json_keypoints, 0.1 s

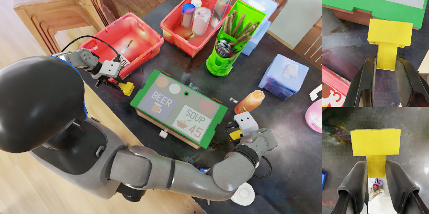R 235 -387 96, 15 12 -98, 70 -72 2, 20. L 236 87 122, 9 -62 -78, -99 -14 0, 21. Camera -4 -202 809, 31 15 -94, 43 -90 -1
{"right": {"points": [216.8, -402.1, 213.7, 221.2, -372.8, 95.6, 249.2, -401.6, 96.4]}, "left": {"points": [225.8, 161.4, 214.7, 216.3, 83.7, 121.5, 256.5, 89.3, 121.6]}}

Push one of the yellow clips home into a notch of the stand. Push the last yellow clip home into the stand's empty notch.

{"right": {"points": [212.5, -403.9, 210.2, 216.4, -380.9, 91.9, 235.3, -395.2, 92.1]}, "left": {"points": [268.0, 156.6, 203.4, 256.9, 81.3, 109.8, 281.4, 82.3, 109.3]}}
